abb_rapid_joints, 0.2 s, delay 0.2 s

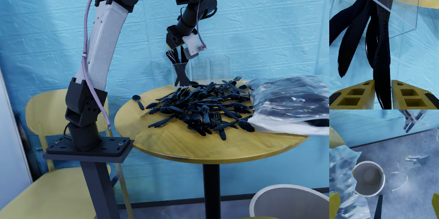R joints -13 76 99 -83 -6 -12, 276 -374 313, 50 0 -87, 1 -100 1, 94. L joints -31 123 110 -61 -48 100, 467 199 164, 54 55 -64, -79 60 -15, 15. Camera -416 -4 283, 88 27 -38, 25 -96 -12
T_ROB_R: MoveAbsJ [-13.4,76.4,98.7,-83.3,-6.3,-12.1], vmax, fine, tool0;
T_ROB_R: g_MoveTo 94.0;
T_ROB_L: MoveAbsJ [-30.8,123.4,110.2,-61.0,-48.2,99.6], vmax, fine, tool0;
T_ROB_L: g_MoveTo 15.4;

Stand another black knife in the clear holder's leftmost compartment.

T_ROB_L: MoveAbsJ [-31.5,124.4,109.1,-60.6,-51.0,98.9], vmax, fine, tool0;
T_ROB_L: g_MoveTo 11.5;
